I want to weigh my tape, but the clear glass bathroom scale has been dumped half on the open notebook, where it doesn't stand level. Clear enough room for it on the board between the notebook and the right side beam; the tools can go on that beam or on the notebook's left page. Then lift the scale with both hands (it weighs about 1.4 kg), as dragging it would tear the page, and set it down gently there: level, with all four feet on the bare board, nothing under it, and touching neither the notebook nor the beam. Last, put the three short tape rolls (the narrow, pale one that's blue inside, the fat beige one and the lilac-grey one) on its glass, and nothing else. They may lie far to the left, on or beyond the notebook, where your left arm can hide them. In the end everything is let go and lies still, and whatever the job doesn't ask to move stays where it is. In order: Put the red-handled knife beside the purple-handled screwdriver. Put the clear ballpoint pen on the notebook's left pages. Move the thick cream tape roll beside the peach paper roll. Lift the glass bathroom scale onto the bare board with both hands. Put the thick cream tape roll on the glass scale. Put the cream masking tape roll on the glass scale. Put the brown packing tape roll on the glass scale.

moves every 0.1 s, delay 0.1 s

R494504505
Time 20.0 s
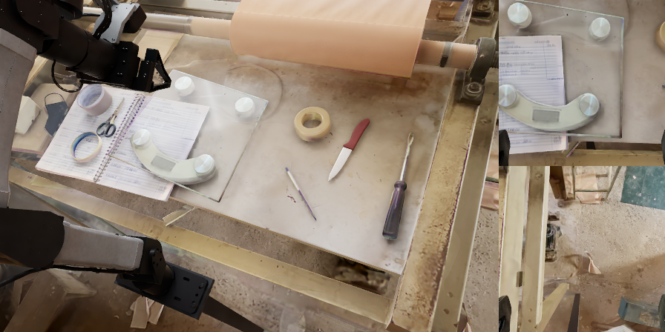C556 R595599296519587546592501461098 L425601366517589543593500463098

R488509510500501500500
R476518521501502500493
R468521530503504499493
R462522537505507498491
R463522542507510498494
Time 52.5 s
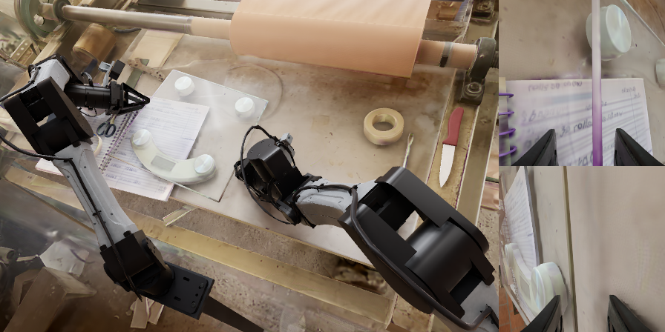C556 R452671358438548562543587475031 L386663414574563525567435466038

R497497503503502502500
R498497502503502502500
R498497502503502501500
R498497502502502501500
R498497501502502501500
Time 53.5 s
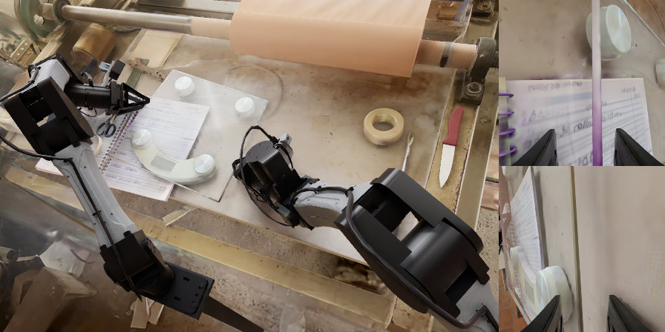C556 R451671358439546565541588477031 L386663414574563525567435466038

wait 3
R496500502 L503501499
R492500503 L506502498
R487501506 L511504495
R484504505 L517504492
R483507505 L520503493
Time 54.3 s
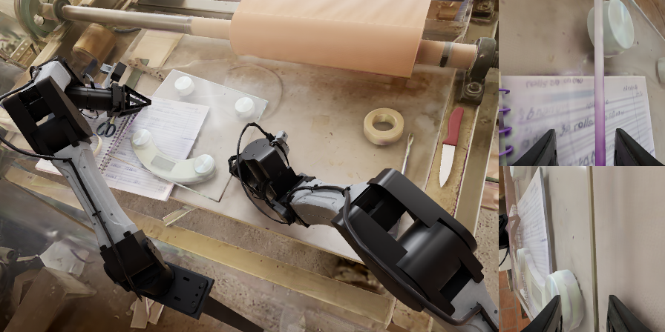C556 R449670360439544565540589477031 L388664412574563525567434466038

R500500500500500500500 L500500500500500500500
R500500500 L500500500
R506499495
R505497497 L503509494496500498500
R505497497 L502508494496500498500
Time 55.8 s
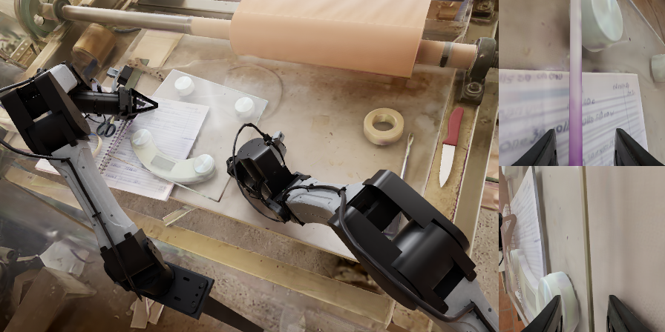C556 R447671361440546565542588476031 L392665410575560526566433465038

R497499502 L504509496496500501500
R497499502 L504509496496500501500
R497499502 L504509496496500501500
R497499501 L504509496496500501500
R497499501 L504509496496500501500
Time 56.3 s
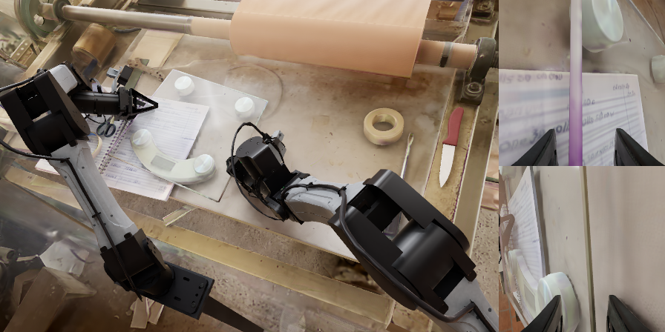C556 R447671361440547564542587475031 L392665410575560526566433465038

R498500501 L504509496496500501500
R498500501 L504509496496501501500
R498500501 L503509496496501501500
L503508496497501501500
L503508496497501501500
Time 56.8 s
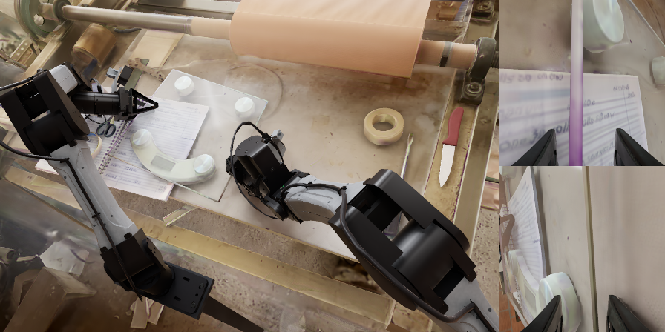C556 R447671361440548564542587475031 L392665411575560527566433466038

L503508496497501501500
L503508496497502501500
L503508496497502500500
L504507496497501500500
L504507496497501500500
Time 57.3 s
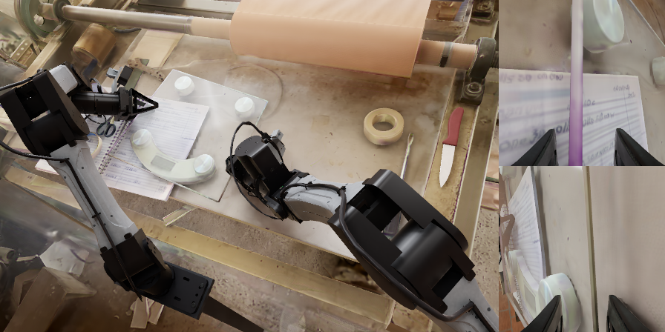C556 R447671361440547564542587475031 L392665411575560527566433466038

L503508496497501500500
L503508496497502501500
R500498499501500502500 L503508496497502501500
R501496499502500503500 L503508496496501501500
R500496499502500504500 L503508496496501500500
R499496500503500505500 L504507496497501500500
R499497500502500505500 L504507496497502500500
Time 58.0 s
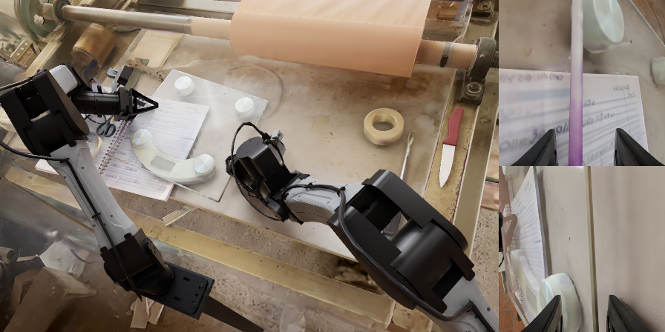C556 R447671361439546565541588477031 L392665411575560527566433466038

R498497500501500504500 L504508496497502500500
R499497500501500503500 L503508496497501501500
R499497500 L503508496496501501500
R500497499 L503508496496501501500
R501497499 L504508496497502500500
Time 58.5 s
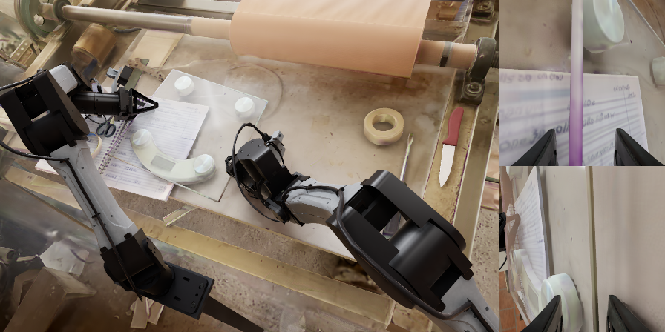C556 R446671362439544566540589478031 L392665411575560527566433466038

R502497499500500503469 L504507496497502500462
R501498499499500502469 L504508496497502500462
R498491501501500503485 L506505494496501498474
R499491500500500503485 L506505494496501498474
R499491500500500503485 L506505494496501498474
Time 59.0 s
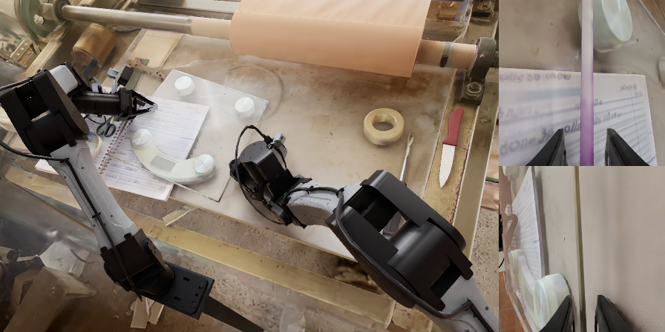C556 R447672361439544566540589478017 L391666411573562527568435466027

R499491500 L506505494496501498490
R502487498 L505498495496501498490
R505483496 L504491496496501498490
R505484496 L504492496496501498490
R505485497 L504492496496502498490
R504487497 L504492497498502498490
R504487497 L504492497498502498490
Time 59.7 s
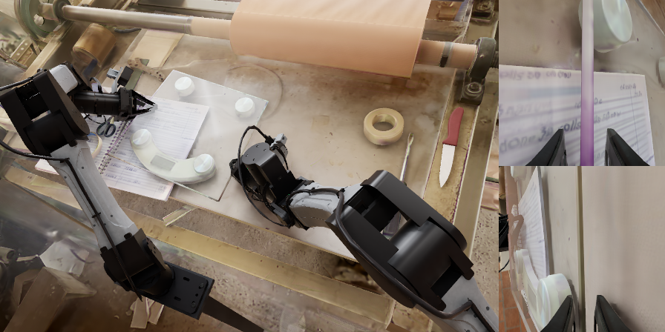C556 R448672361438541567538590480016 L391666411573563526568434468027

R504487497 L504492497498502498490
R504487497 L504492497499502498490
R503488497 L504492497
R502490498 L503492498
R501491500 L502492500
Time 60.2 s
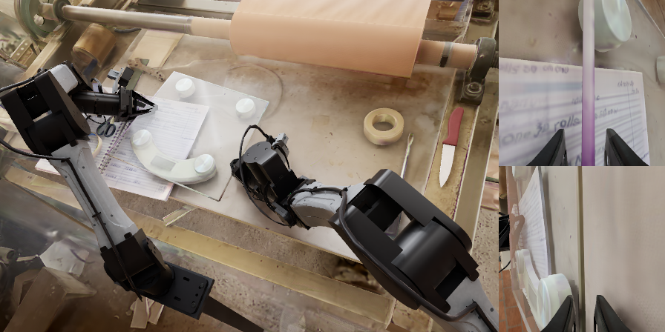C556 R448671360437542566537590478016 L391666410574563524567432470026

R500493501 L502492502503502499490
R500494502 L502492502504502499490
R500495502 L501492503504501499490
R500495503 L501493503505501500490
R499496502 L501493503505501500490
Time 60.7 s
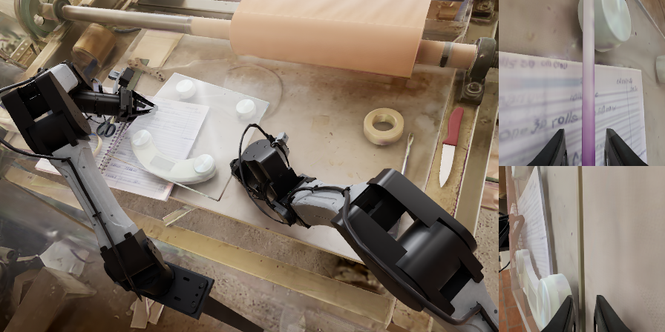C556 R448670360437543565538590476016 L392666409574563522567431471026

R499496502 L501493503504501500490
R499496502 L501493503504501500490
R499496502 L501493503504501500490
R499496502 L501493502504501500490
R499496502 L501494502504501500490
R499496502 L501494502504501500490
R499496502 L501494502504501500490
R499496502 L501494502504501500490
R499496502 L501494502504501500490
R499496502 L501494502503501500490
R499496502 L501494502503501500490
R499496502 L500494502503501500490
R499496502 L501495502
R499496501 L500495502
R499496501 L500495501
R499497501 L500496501
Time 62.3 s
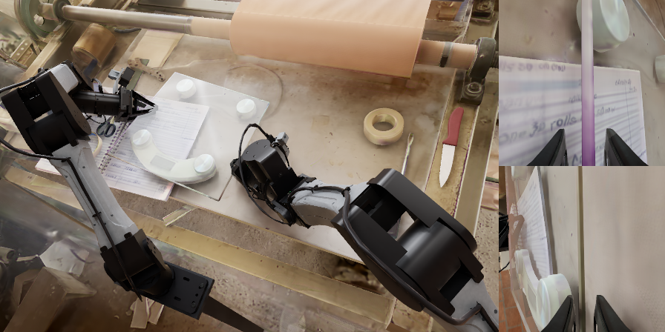C556 R449670360437543565538590477015 L392666409575562523566431470026

R499496501 L500496501
R499497501 L500496501
R499497501 L500496501
R499497501 L500497500
R498497500 L500497500
R499497500 L500498500
R499498501 L500498500
R499498501
R499497500
R499498500
R499488500 L500489500
R499479501 L500480500
R504472499 L504473499
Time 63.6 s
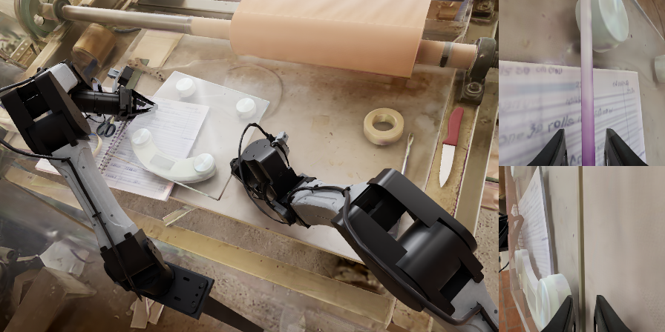C556 R449669360438543565538590477016 L392665410575562524566432469026

R508468498 L509468498
R519476494 L520475495
R528487489 L531487492
R539498488500499500490 L541501490499500500490
R544506489 L544510491498499499490
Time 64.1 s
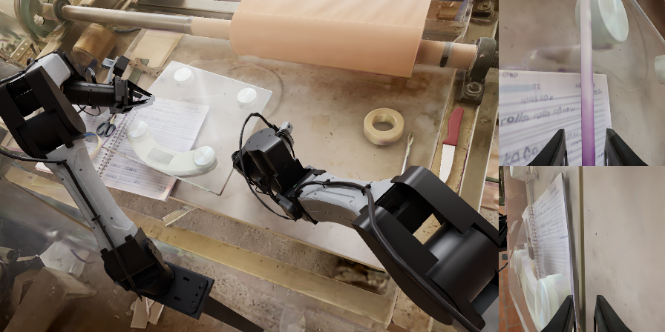C556 R456659357438543565539589478016 L399655406575561525566432468026

R537508492500498500490 L538511494
R538506493500497499490 L538510494499498499490
R540504494501497499490 L539507493500498498490
R542503492502496498490 L541507492501497497490
R544505492502497497490 L544509493502498497490
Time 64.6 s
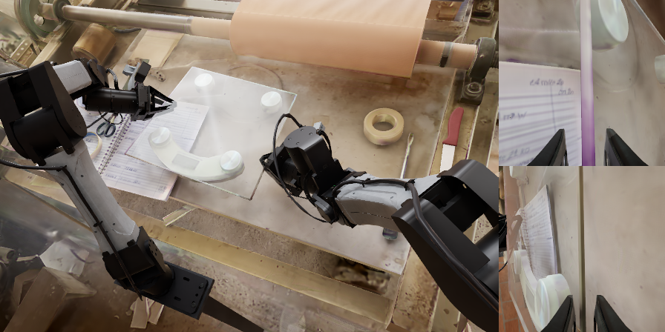C556 R470660353437546562541588477016 L411658401575561525566430472026

R545509493502497495490 L545512494502498496490
R544511493502497495490 L544515495502498496490
R544514493502498494490 L545517495503498495490
R545515493503498493490 L546518495504498495490
R539514494503498493490 L541516497504499495490
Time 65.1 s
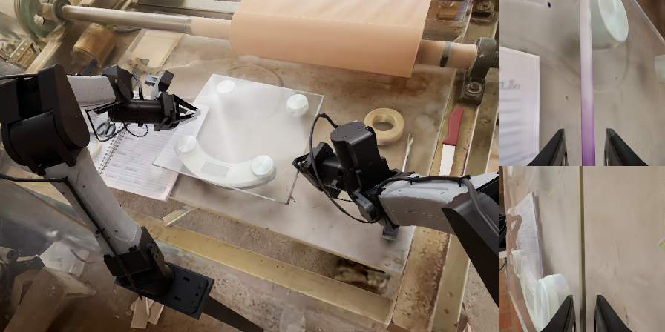C556 R487662349435549558545586477016 L426662394576559528565428477026

R538514494503498493490 L541514499505499496490
R538515495503499493490 L541513499505499496490
R532514495504499494490 L537510501505500496490
R525513496504500495490 L531507504506500497490
R515515500505501495490 L521508508507501497490
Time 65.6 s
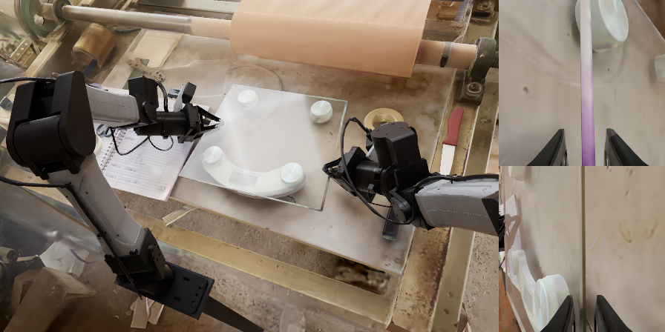C556 R501665346436553555549584477016 L439668389576558528564426481026

R509518501505501496490 L514511509507501497490
R505520502505502496490 L511512511507501497490
R504522503505502497490 L510515511507501497490
R503525503504502497490 L509517512507501497490
R503527503504502497490 L508520511506501497490
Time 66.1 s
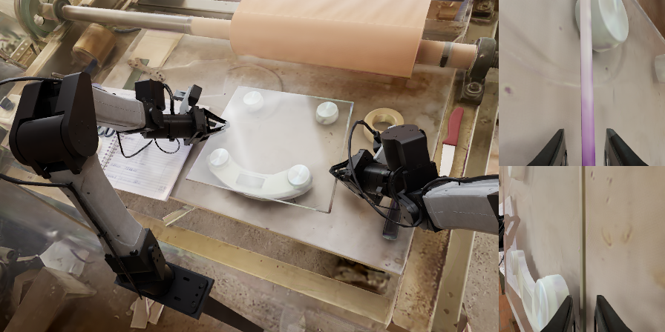C556 R504667345436553556550584478016 L441670388576558529564426480026

R503528502503502497490 L508522510505502498490
R502529501502502497490 L508524509504502498490
R502529500501502498490 L508525508504501498490
R502529499500502498490 L508527507503501498490
R502527498 L508526506503501498490
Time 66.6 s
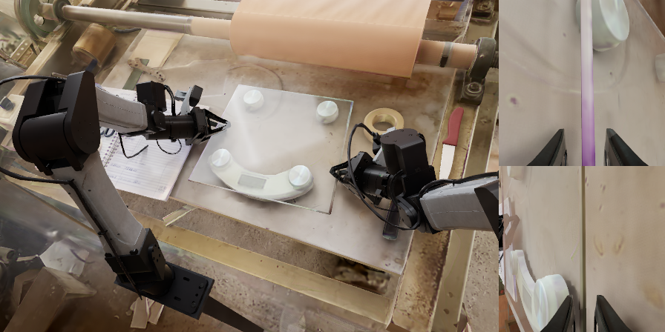C556 R504670346436552557551584482016 L442671389577556531563426477026

R502526497498502499490 L508525505
R502517497498502499490 L507517505
R501508496498502499490 L507509504
R501509496498502499490 L507509504
R501509496498502499490 L507509504
R501509496497502499490 L507510504
R501509496498502499490 L507510504
R501509496498502499490 L507510504
R501509496498502499490 L507510504
R501509496498502499490 L507509504
R501509496498502499490 L507509504
R501509496498502499490 L507509504
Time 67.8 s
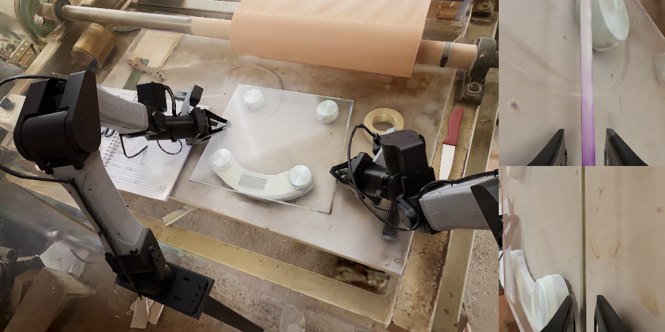C556 R504670347437551558552584482016 L442672390577556531563426476026

R501508497498502499490 L507509504
R502508498498502499490 L506509504
R502507498497502499490 L506509505
R502507498497501499490 L506509505
R502507499497501499490 L506509505
